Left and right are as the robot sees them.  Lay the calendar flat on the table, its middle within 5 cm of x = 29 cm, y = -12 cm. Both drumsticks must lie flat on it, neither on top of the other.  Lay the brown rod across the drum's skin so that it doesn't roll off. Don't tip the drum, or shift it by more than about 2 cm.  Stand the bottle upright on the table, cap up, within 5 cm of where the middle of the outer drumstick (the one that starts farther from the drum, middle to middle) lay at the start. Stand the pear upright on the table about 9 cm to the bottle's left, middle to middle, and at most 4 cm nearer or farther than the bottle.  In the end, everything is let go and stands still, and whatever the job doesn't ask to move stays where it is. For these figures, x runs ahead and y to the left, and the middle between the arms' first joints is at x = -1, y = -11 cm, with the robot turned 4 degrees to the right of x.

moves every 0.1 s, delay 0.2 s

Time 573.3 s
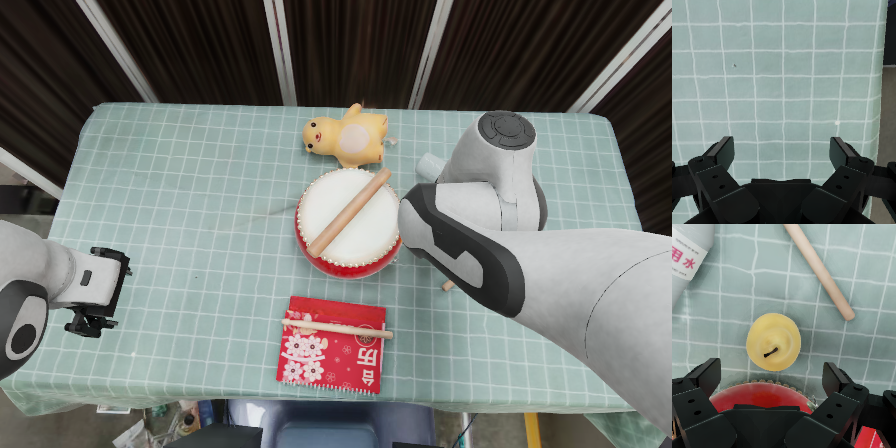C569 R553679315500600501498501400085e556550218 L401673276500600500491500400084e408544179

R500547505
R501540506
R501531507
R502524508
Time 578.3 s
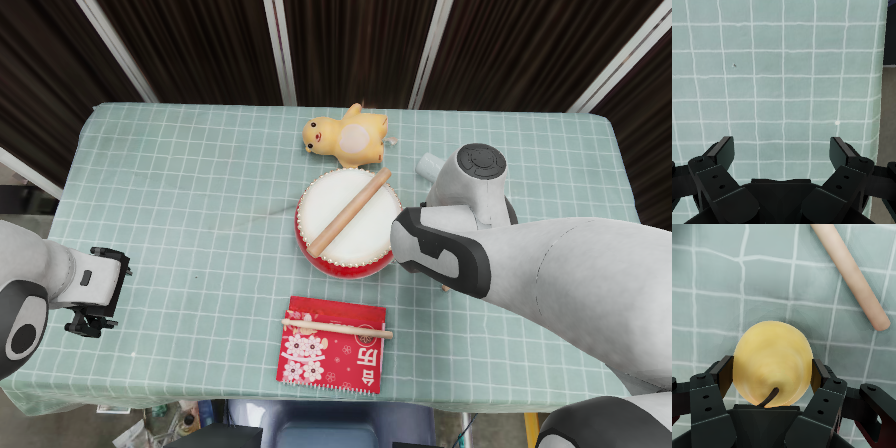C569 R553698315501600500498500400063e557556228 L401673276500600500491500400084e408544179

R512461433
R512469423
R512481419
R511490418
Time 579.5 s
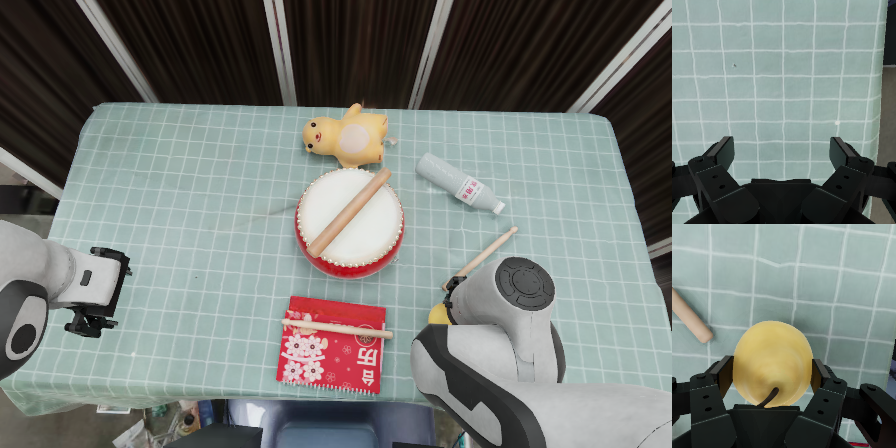C569 R558693268501600498498498400063e556542198 L401673276500600500491500400084e408544179

R505513505
R505509505
R505506506
R505503507
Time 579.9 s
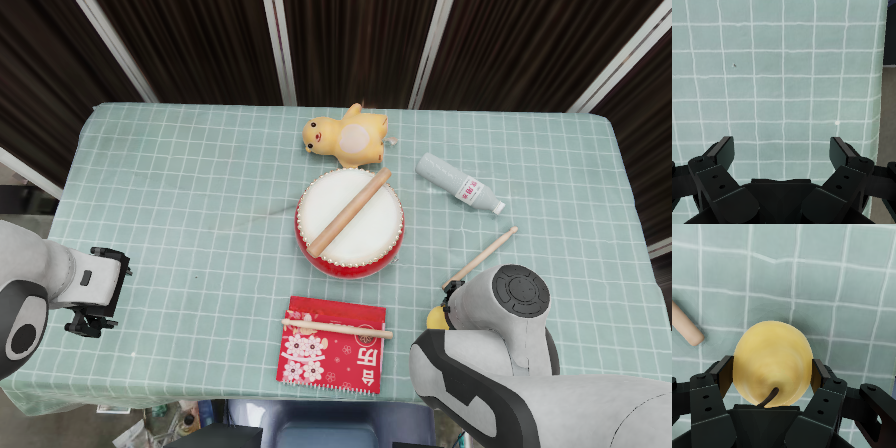C569 R558697268501600499498499400063e557543202 L401673276500600500491500400084e408544179

R505503507
R505502506
R503502505
R501502503
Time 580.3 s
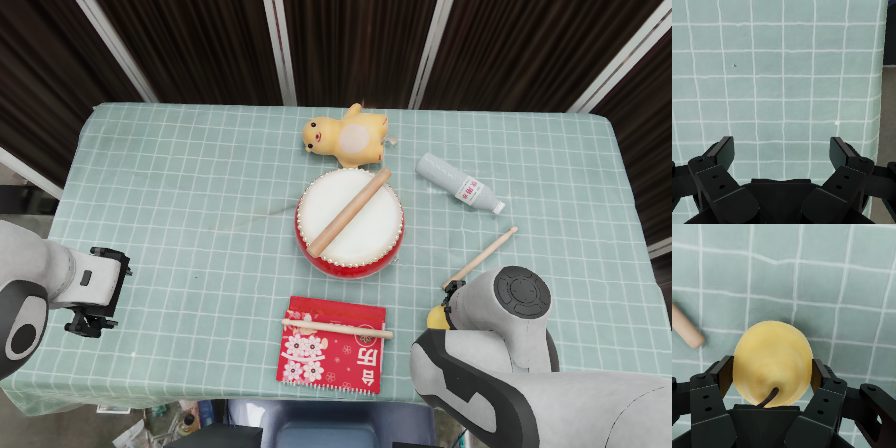C569 R559698268500600500498500400063e557543203 L401673276500600500491500400084e408544179

R500501502
hold
hold
hold
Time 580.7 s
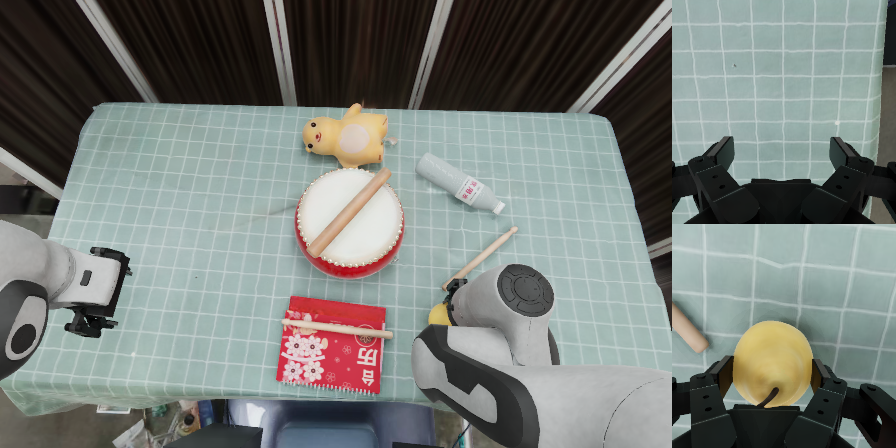C569 R560698269500600500498500400063e557544204 L401673276500600500491500400084e408544179

hold
R499499499500500500522
R499499499500500500522
R500481500500500500522
R501463501500500500516
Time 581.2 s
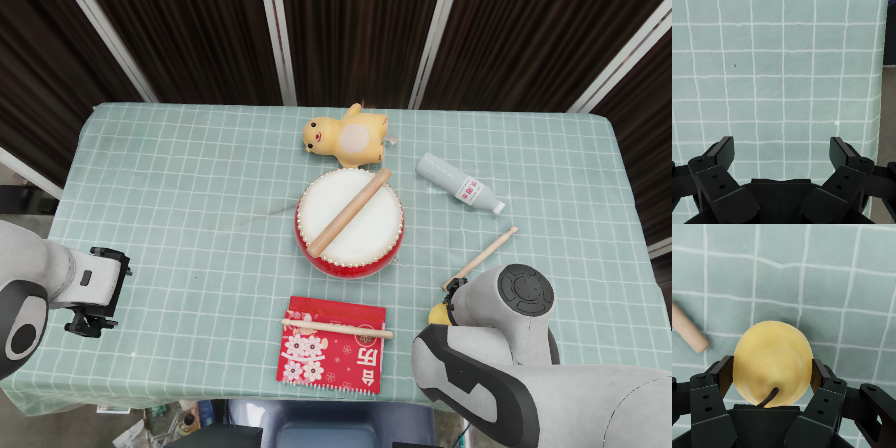C569 R560698269500600500498500400066e557543204 L401673276500600500491500400084e408544179

R515450516500490499507
R528442530500481499500
R541453546500472499500
R549468556500467500500
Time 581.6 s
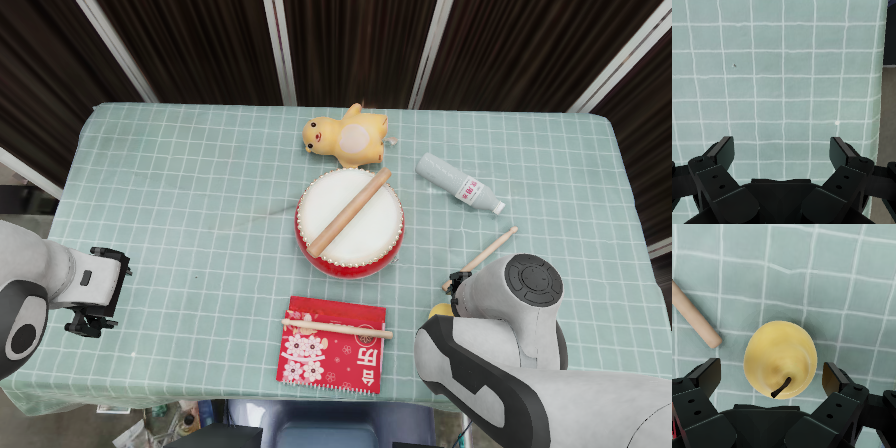C569 R561692272500600500503500400085e557542200 L401673276500600500491500400084e408544179

R549490563498464499500
R546508567497463499500
R537520563496467499500
R530526558496471500500
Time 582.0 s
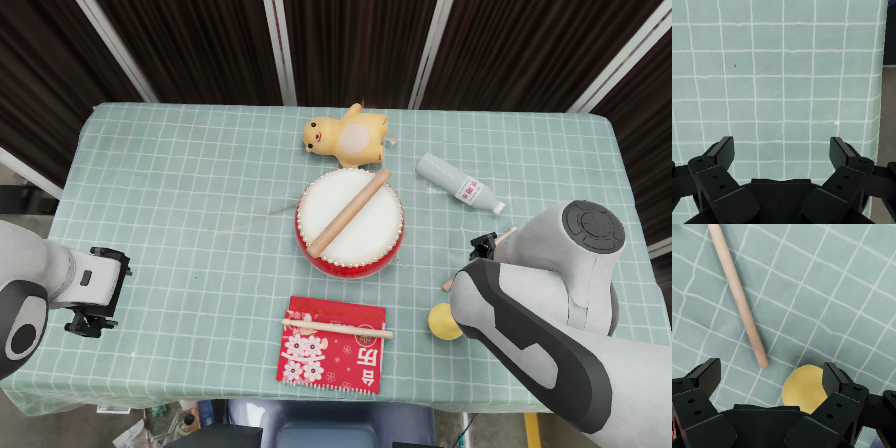C569 R575680289500600503535503406085e559543199 L401673276500600500491500400084e408544179

R518521540496481500500
R509513523497489500500
R502505511497495500500
R499498504498497501500
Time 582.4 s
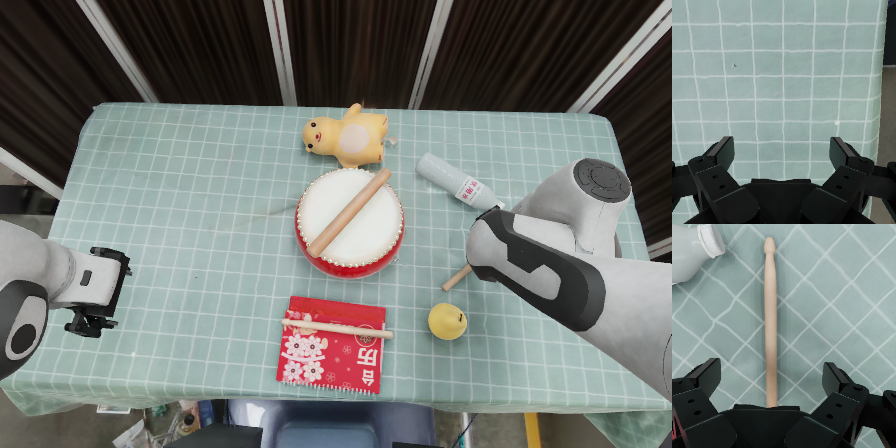C569 R584686304501600502559501419085e563548215 L401673276500600500491500400084e408544179

R498495501
R498494500
R498495499
R499496498
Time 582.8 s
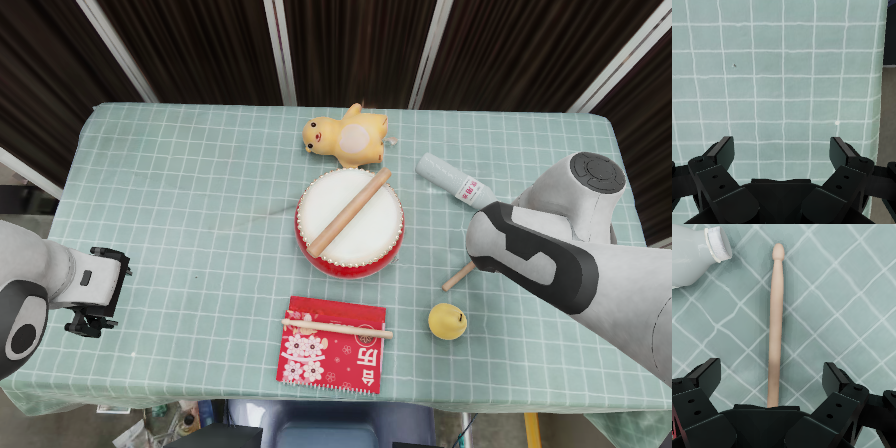C569 R585688306500600501562500421085e564550218 L401673276500600500491500400084e408544179

R499497498
R500498498
R500498498
R500498498
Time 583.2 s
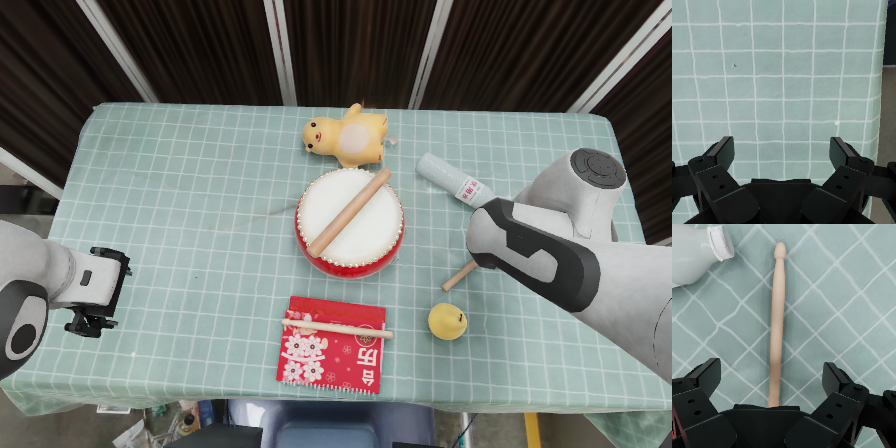C569 R584687306500600500562500422085e564550218 L401673276500600500491500400084e408544179

R499499498
hold
R499500498
R499501498
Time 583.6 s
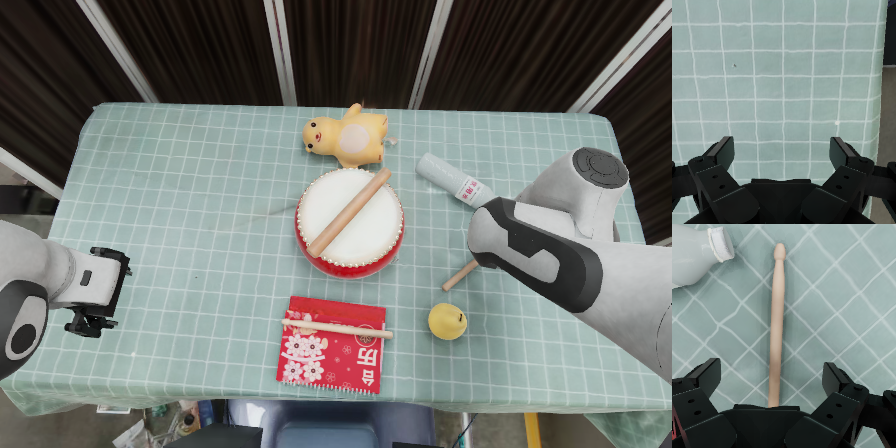C569 R584686306500600500562500421085e564550218 L401673276500600500491500400084e408544179

R500501498
hold
hold
hold
hold
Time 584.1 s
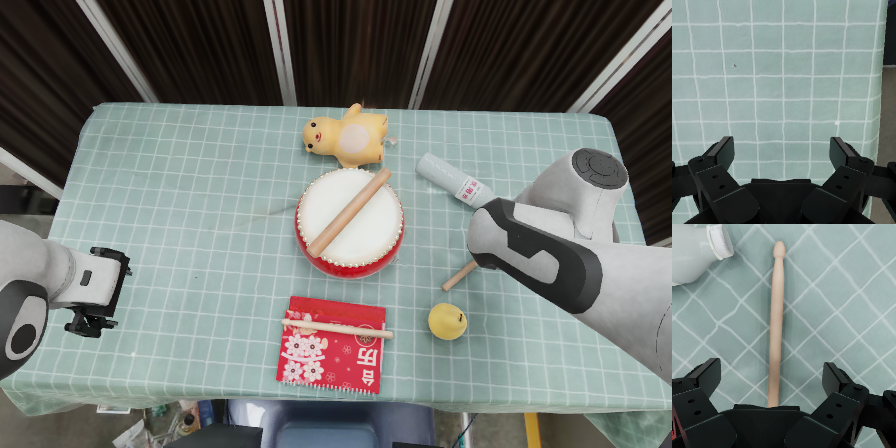C569 R584687305500600500562500421085e564550218 L401673276500600500491500400084e408544179

hold
R500515501500501499460
R500530501500501499460
R501541502500501499460
R501549504500501499467
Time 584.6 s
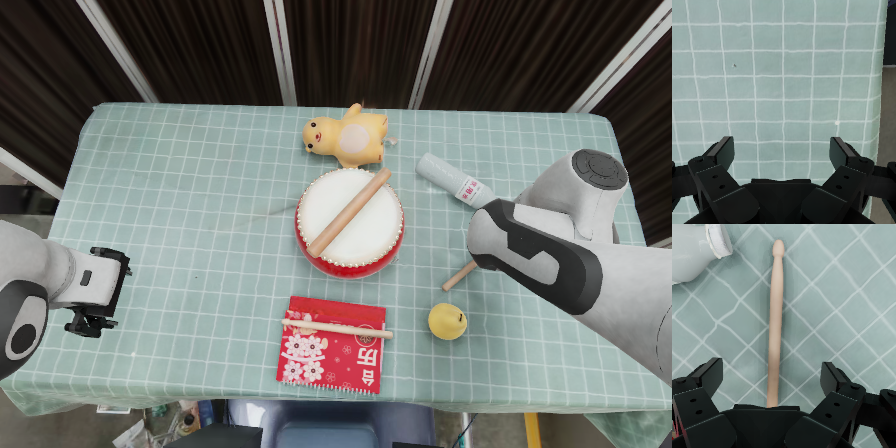C569 R584687305500600500562500421078e564550218 L401673276500600500491500400084e408544179

R501546505500501499476
R501540507500501500485
R501532508501501500495
R501525510
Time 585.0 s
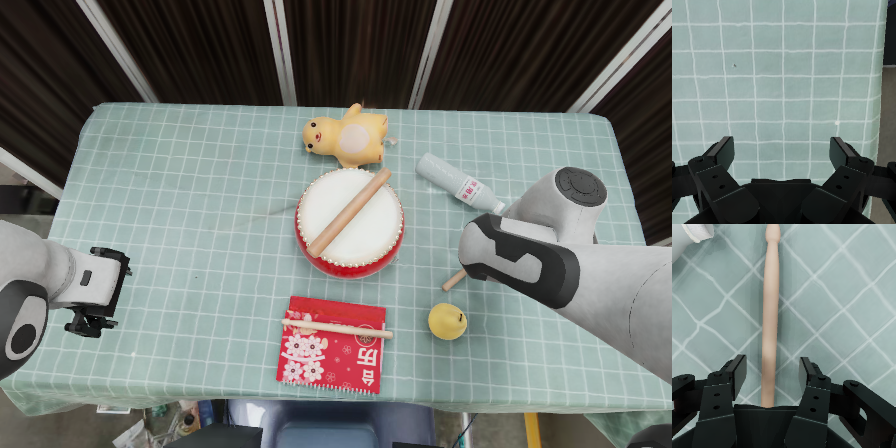C569 R584698303500600499562499421043e565553223 L401673276500600500491500400084e408544179

R502518511
R502513511
R502509511
R501508511
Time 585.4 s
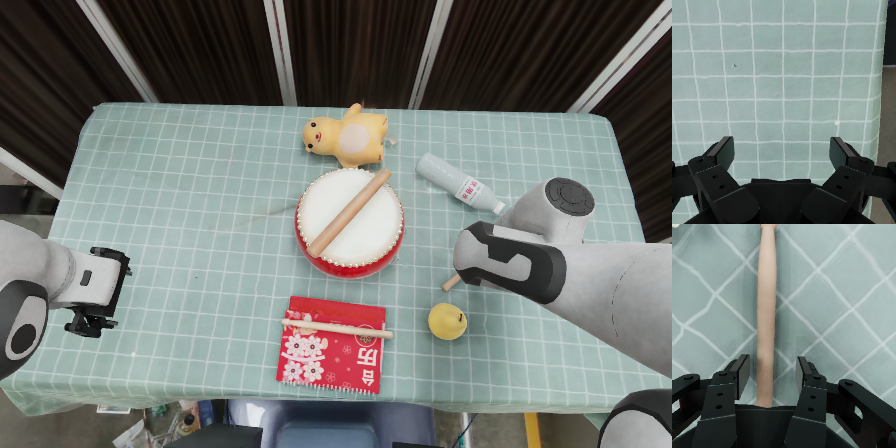C569 R584703303500600499562499421040e566556227 L401673276500600500491500400084e408544179

R501508511
R501508509
R501507506
R501504503
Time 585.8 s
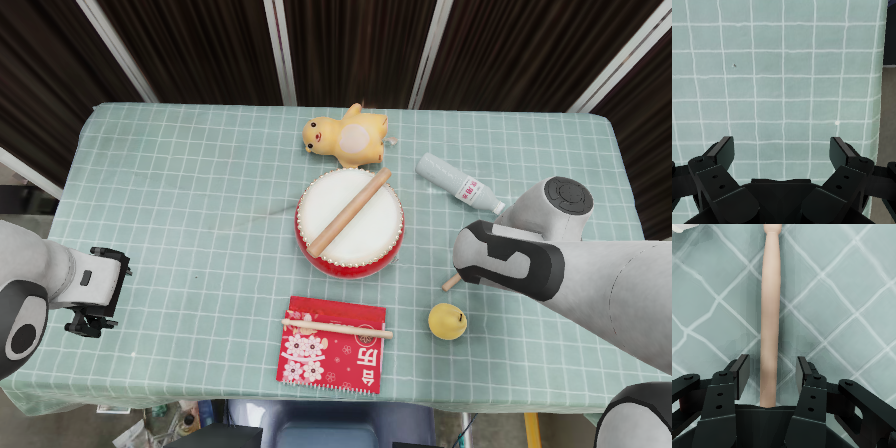C569 R584704304500600500562500421040e566557228 L401673276500600500491500400084e408544179

hold
hold
R499497499
R499497499
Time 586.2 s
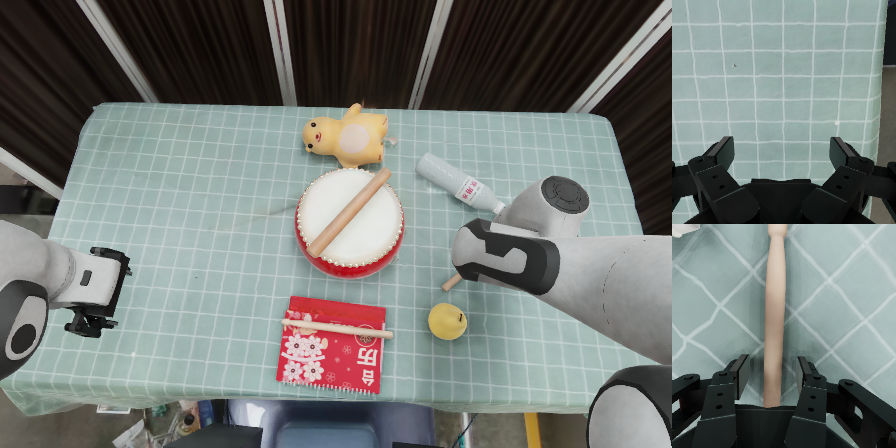C569 R584706306500600500561500421040e567558230 L401673276500600500491500400084e408544179

R499498498
R499498498
R499498498
R499498498
R499498498
R500498498
R500498498
R500498498
R499498498
R499499498
R499499498
R500500498
hold
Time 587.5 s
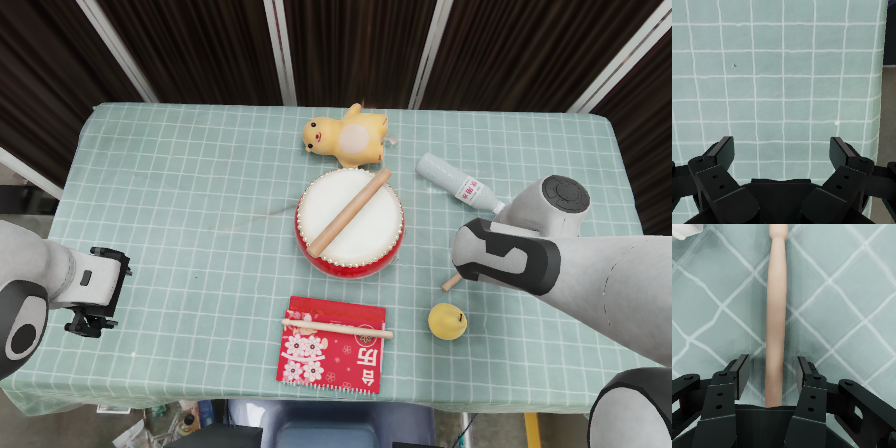C569 R584705306500600500561500421040e567558230 L401673276500600500491500400084e408544179

hold
hold
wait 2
R500500500500500499460
R500500500500500499460
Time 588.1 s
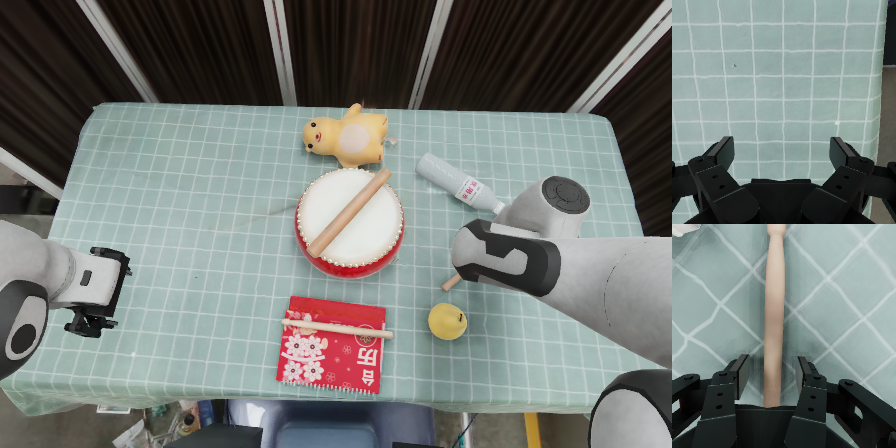C569 R584705305500600500561500421040e567558230 L401673276500600500491500400084e408544179

R500500500500499499463
R500500500500499499472
R500500500500499499481
R501500500500499500485
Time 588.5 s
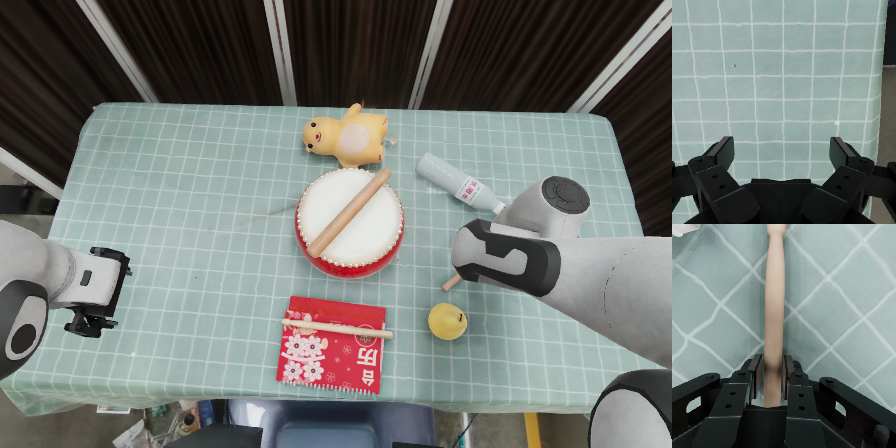C569 R584705306500600500561500421017e567558230 L401673276500600500491500400084e408544179

R501500500500500500485
R502500500500500500485
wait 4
R499482500
R498464499
R482451491499504500490
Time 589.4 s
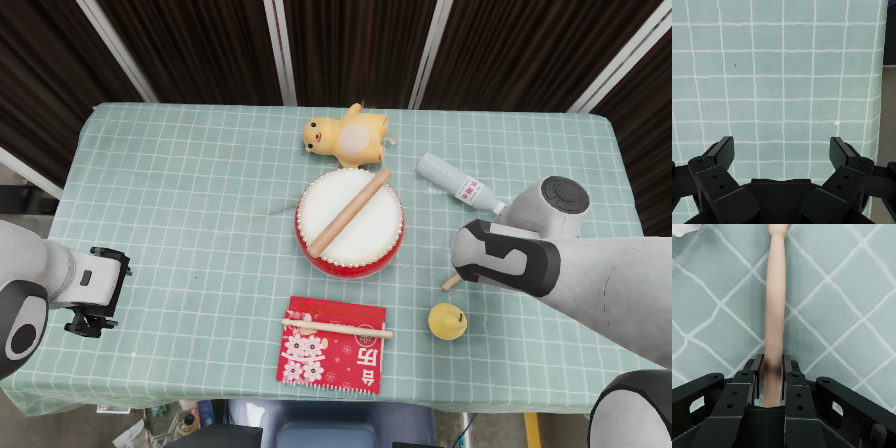C569 R584705306500600500561500421015e566557229 L401673276500600500491500400084e408544179

R466444481499509500490
R448451470499513500490
R437460462499515500490
R433472456499516500490
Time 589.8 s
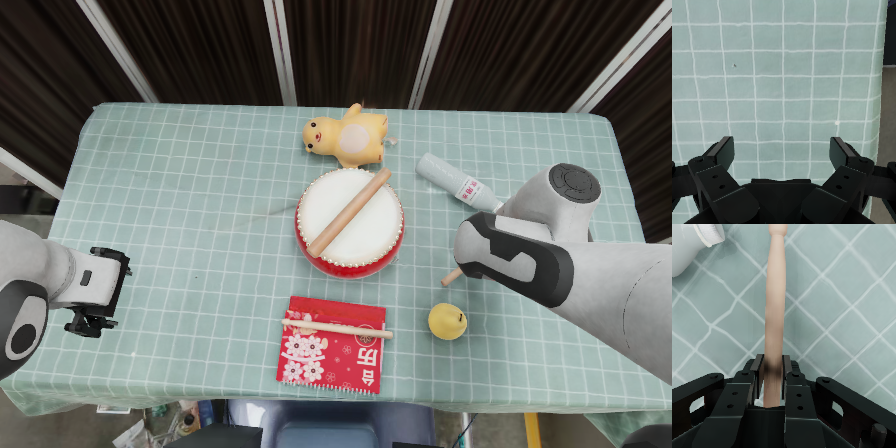C569 R580694305500600501557500418015e564552222 L401673276500600500491500400084e408544179

R433479454499517500490
R434484454499517500490
R435487455499517500490
R436489456499517500490
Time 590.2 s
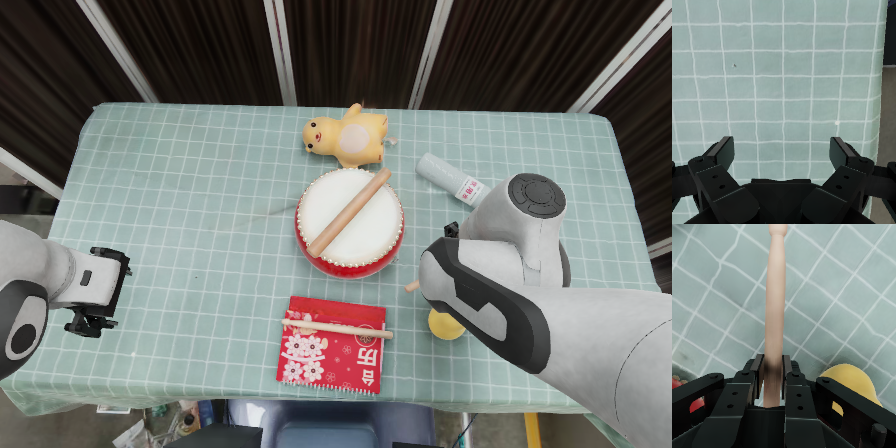C569 R560685295500600501544500410015e557545208 L401673276500600500491500400084e408544179

R437491457500517500490
R437493458500517500490
R437495458500517500490
R437499458500518501490
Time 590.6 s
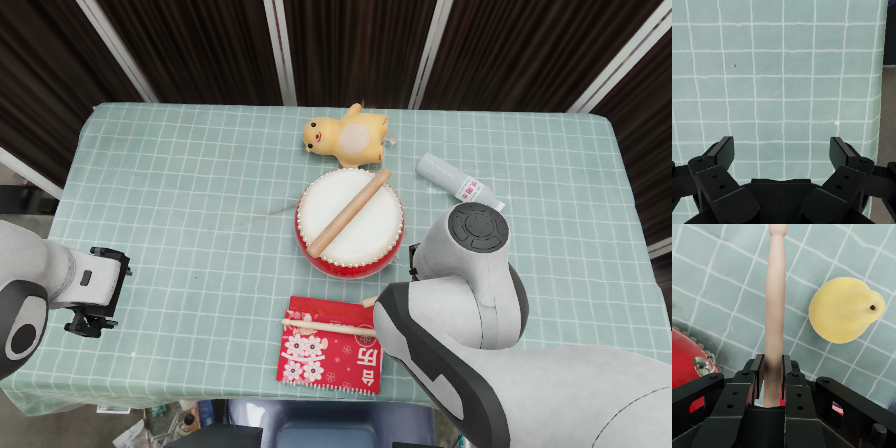C569 R540683283501600500528500404015e553542199 L401673276500600500491500400084e408544179

R437503457500518501490
R439509457501518501490
R440515457501518501490
R445523457501518502490
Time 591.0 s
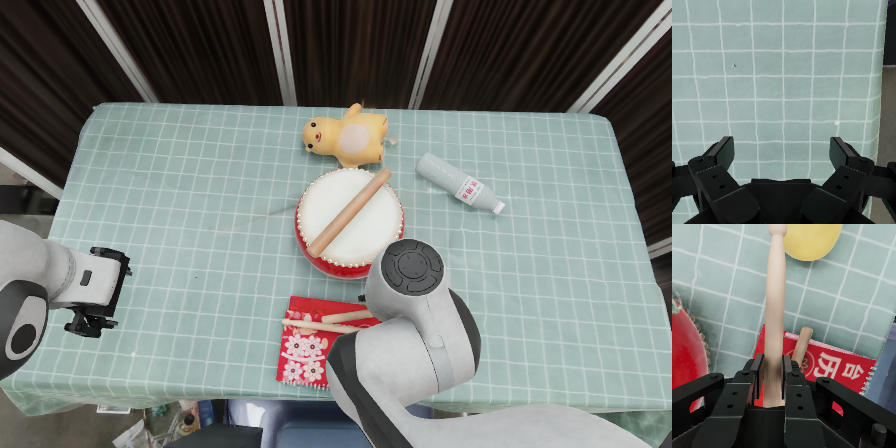C569 R521683270502600499512499401015e549541192 L401673276500600500491500400084e408544179

R449530457500518502490
R462536467499515502490
R472540477499511502490
R483537489498506501490
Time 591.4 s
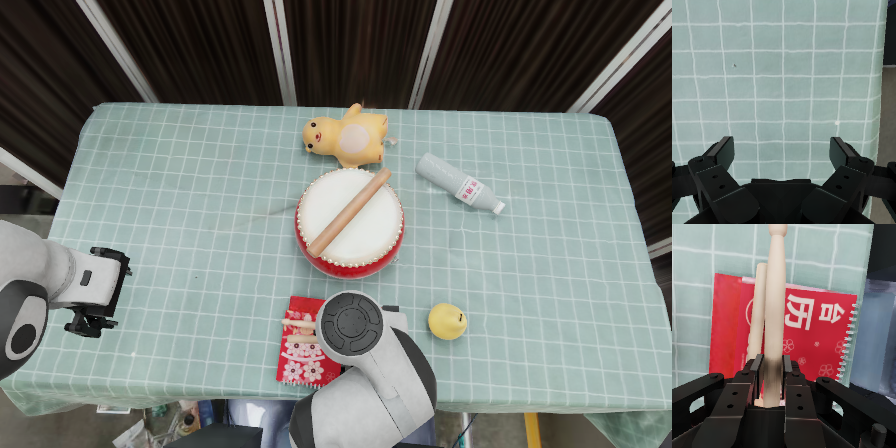C569 R505689257502600501496501400015e546541192 L401673276500600500491500400084e408544179

R489533497498504502490
R492527501498503502490
R493522504
R492515505
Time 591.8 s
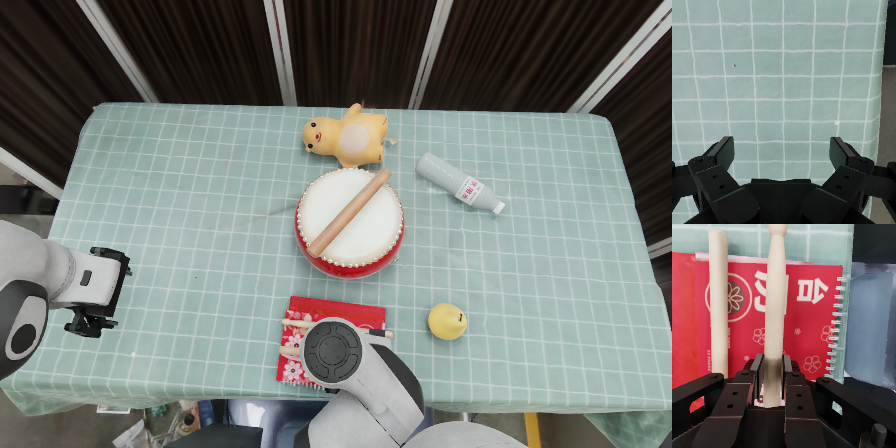C569 R501698252502600501490501401015e543543200 L401673276500600500491500400084e408544179

R491510505
R491507505
R491505505
R492505505
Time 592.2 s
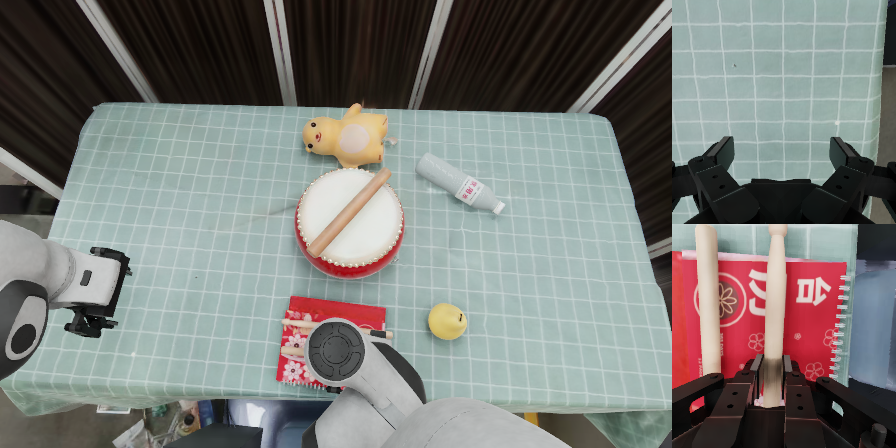C569 R501701252501600500489500401015e542545205 L401673276500600500491500400084e408544179

R493505504
R495504503
R498503502
hold
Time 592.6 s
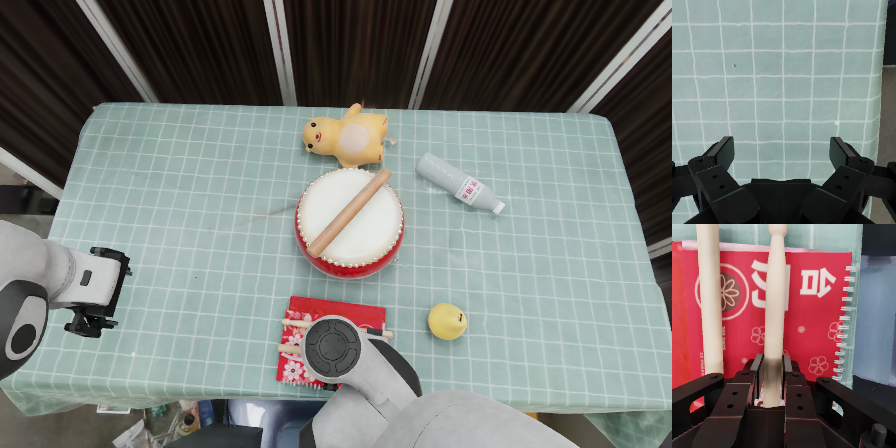C569 R500702253500600500488500401015e541546206 L401673276500600500491500400084e408544179

hold
hold
hold
R501499500500499500540
R501498500500499500540
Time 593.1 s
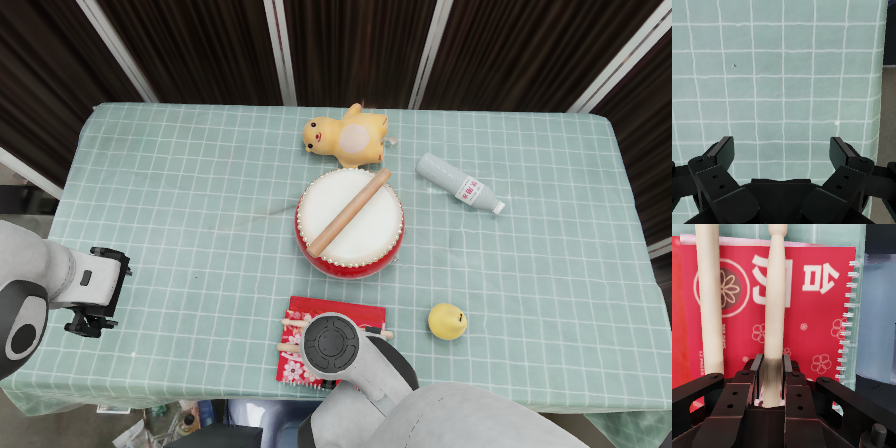C569 R499703253500600500488500401015e541546208 L401673276500600500491500400084e408544179

R506482504500500500540
R511466509501501501531
R528457524502503504523
R545453537504505506514
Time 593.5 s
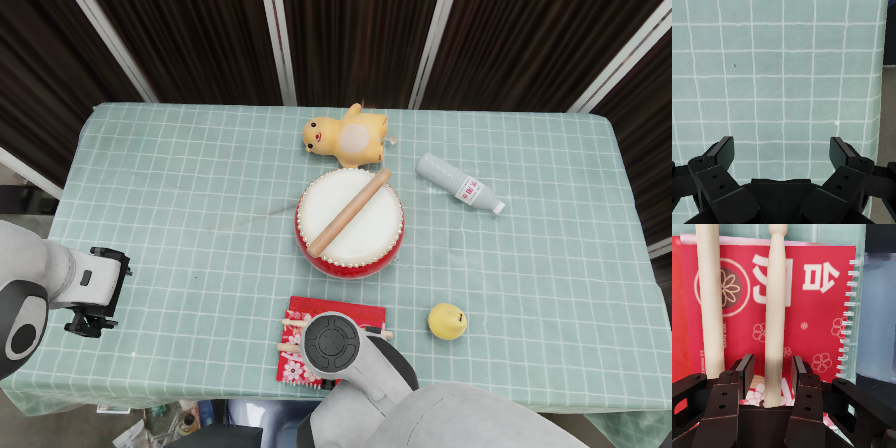C569 R499702254499600499487499401038e542546207 L401673276500600500491500400084e408544179

R560459546505506508505
R568467548505507509500
R568475547504507509500
R564481547503507510500
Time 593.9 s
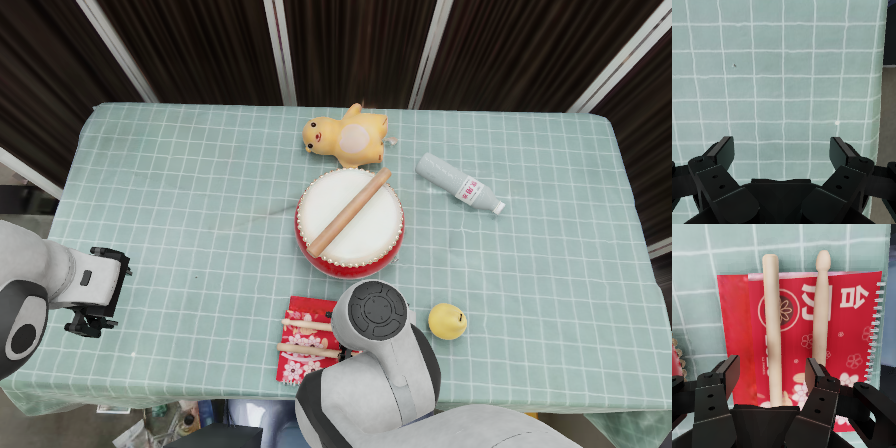C569 R509691267492600504479503402056e546543198 L401673276500600500491500400084e408544179

R558485550503507511500
R554488553503507512500
R552492556503507513500
R550497558503507513500
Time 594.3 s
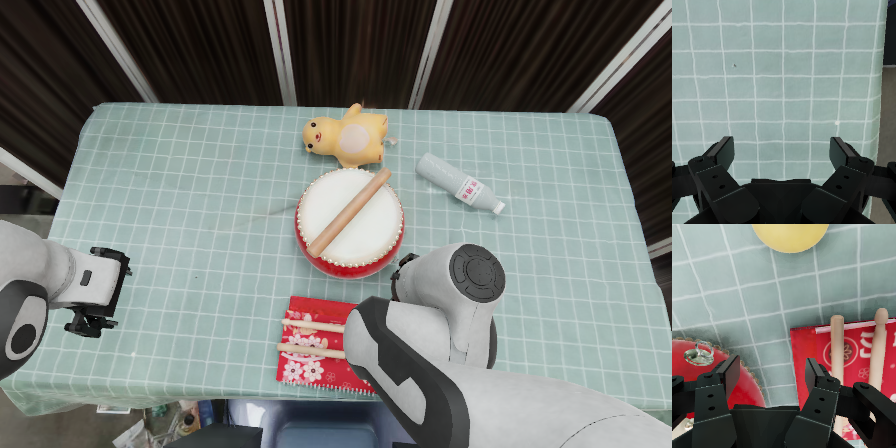C569 R531685283484598511469506405056e551542198 L401673276500600500491500400084e408544179

R550501561503507513500
R549503563503507514500
R548504565503507514500
R548504567504506514500
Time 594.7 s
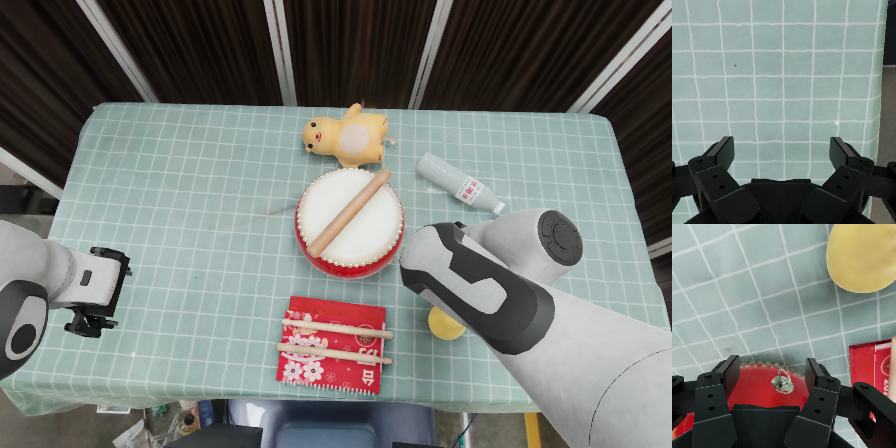C569 R549682299475595518458506409056e555544206 L401673276500600500491500400084e408544179

R547503568505506514500
R547503569505507515500
R546502570506507515500
R546501571506507515500
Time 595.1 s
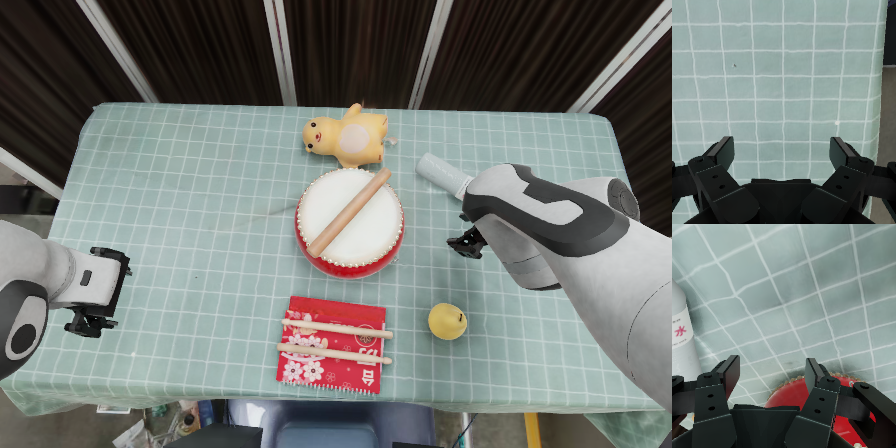C569 R567683316467591524448504414056e562550218 L401673276500600500491500400084e408544179

R540500566506506514500
R534498560506504513500
R517497544505502510500
R504496529505500507500
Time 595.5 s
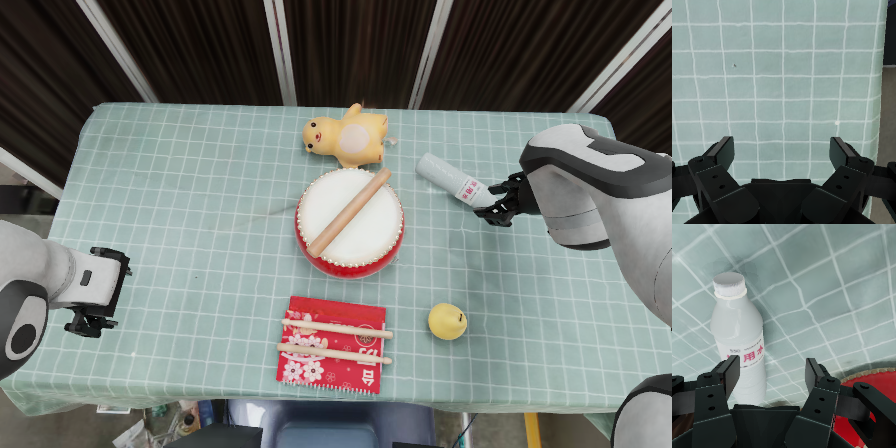C569 R583684333461587531440501420056e570558229 L401673276500600500491500400084e408544179

R494495518504498505500
R489492512504498504500
R488491509504497504500
R488490508503498504500
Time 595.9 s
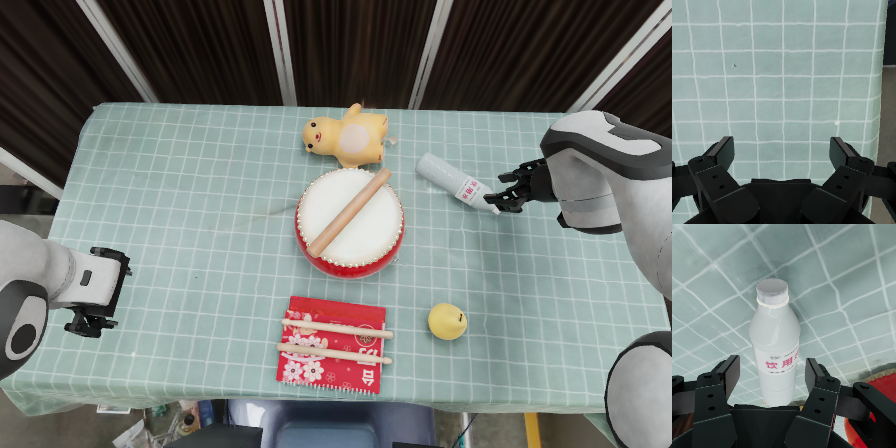C569 R589686340458585533437500422056e574563234 L401673276500600500491500400084e408544179

R491492506503498503500
R495495503502498502500
R498497501
hold
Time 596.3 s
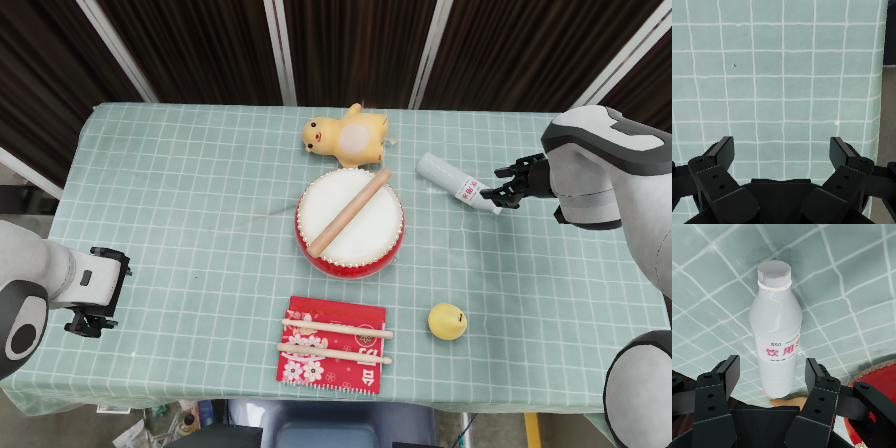C569 R586684342455583535439500421056e574564234 L401673276500600500491500400084e408544179

hold
R501500498
R501500498
hold
hold
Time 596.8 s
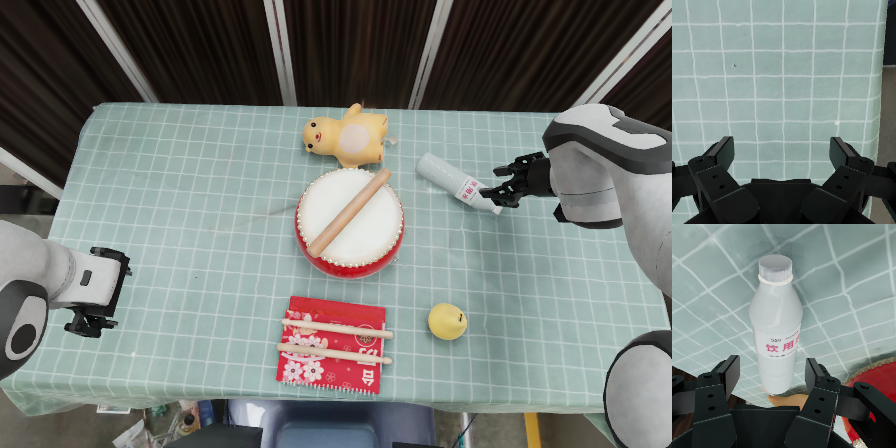C569 R586683343455582535440500420056e574564234 L401673276500600500491500400084e408544179

hold
hold
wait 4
R493512504500499500529
R485525510500498500529
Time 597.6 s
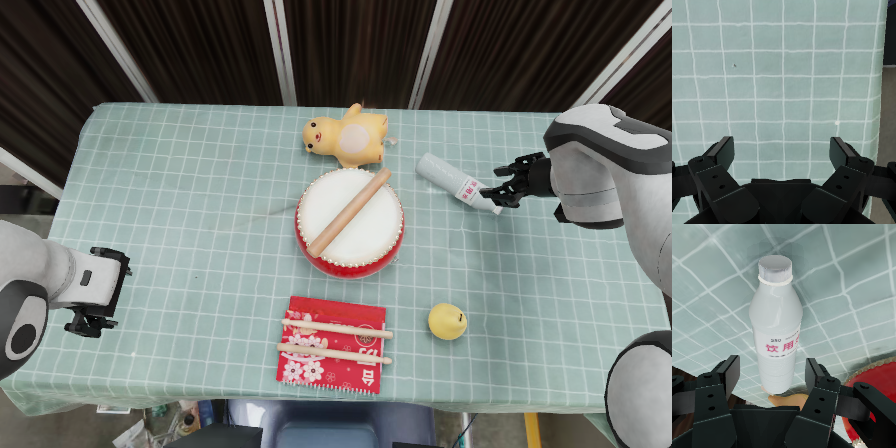C569 R586683342454582535440500420056e574564234 L401673276500600500491500400084e408544179

R480534514500498500526
R480540519500498499518
R484540522500499498509
R486538524
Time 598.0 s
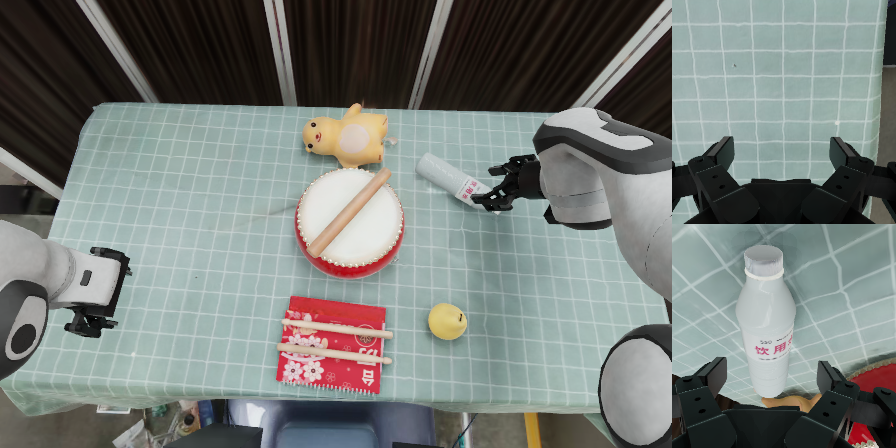C569 R581688343452581533441499419080e574566236 L401673276500600500491500400084e408544179

R490531522
R493525520
R496520518
R497516516502501498500
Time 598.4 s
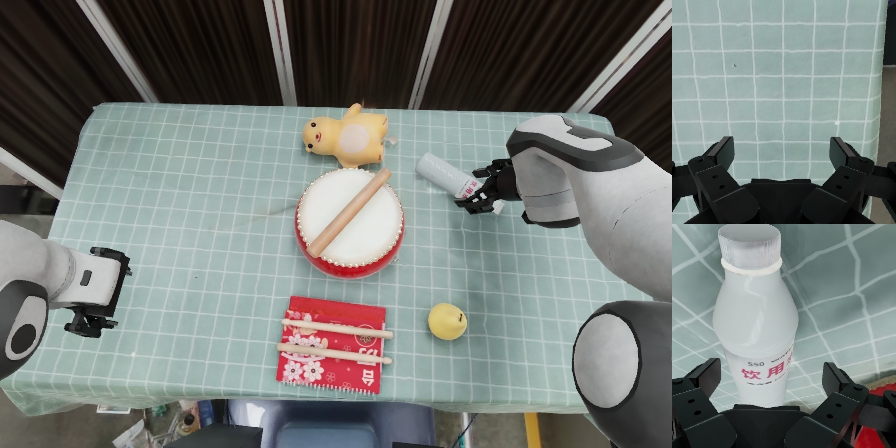C569 R576698346452582532443498418085e574572242 L401673276500600500491500400084e408544179

R499512514502501498500
R500508512501501498500
R502506511
R502505510501501497500
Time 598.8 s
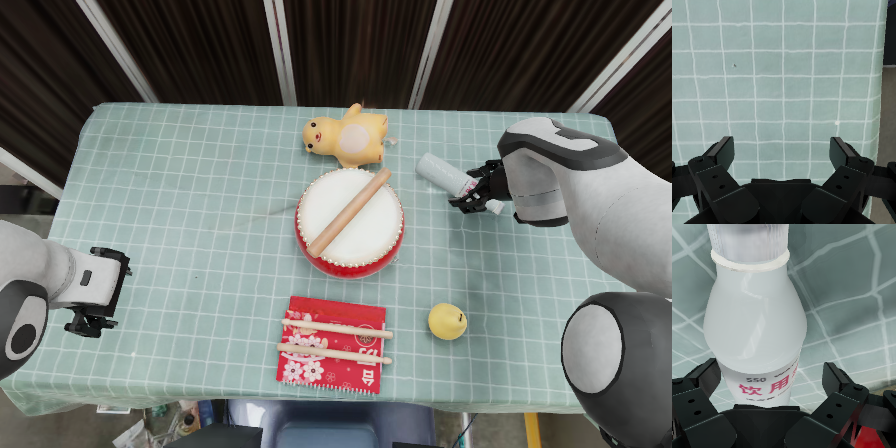C569 R574701348452581532442498418085e574575244 L401673276500600500491500400084e408544179

R502504509
R502505508
R501505507
R501504505
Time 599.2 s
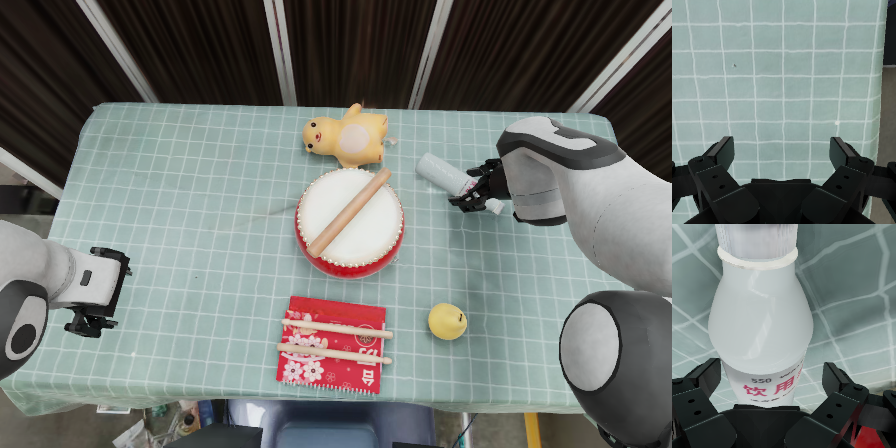C569 R574702349452582533442499418085e574576244 L401673276500600500491500400084e408544179

R502503503
R502501501
R502499500
R501498499
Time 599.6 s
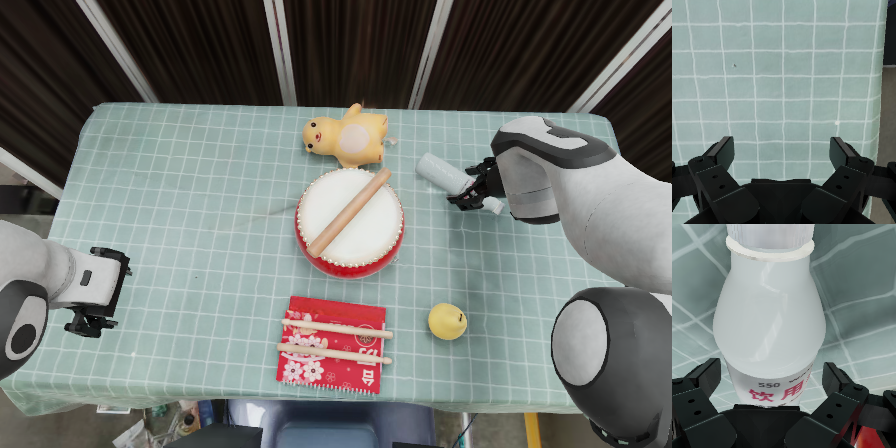C569 R574703351454582533442500418085e573577246 L401673276500600500491500400084e408544179

R500498499
R499499499
R499499499
R499499499
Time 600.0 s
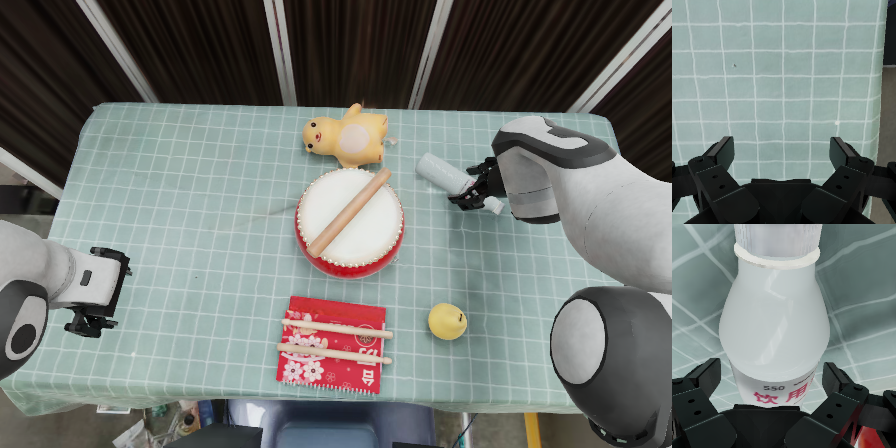C569 R575703351454582533442501418085e573577246 L401673276500600500491500400084e408544179

R499499499
R499499499
R499499499
R499499499
